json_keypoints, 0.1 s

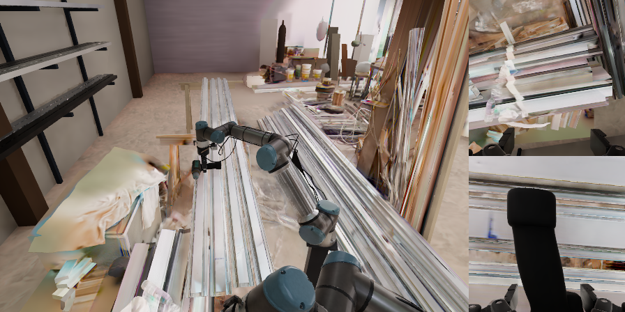R 746 -617 963, 0 0 -100, -36 93 0, 75. L 372 442 1188, 51 -1 -86, 0 100 -2, 88. Camera 255 727 1855, 19 -85 -49, -98 -21 0
{"right": {"points": [746.2, -616.8, 1082.8, 763.5, -661.4, 963.1, 729.5, -573.1, 962.6]}, "left": {"points": [310.6, 444.0, 1290.9, 371.5, 496.1, 1186.7, 371.5, 388.6, 1188.4]}}

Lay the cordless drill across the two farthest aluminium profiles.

{"right": {"points": [745.2, -617.7, 1078.9, 755.4, -643.5, 959.1, 735.9, -593.0, 958.8]}}
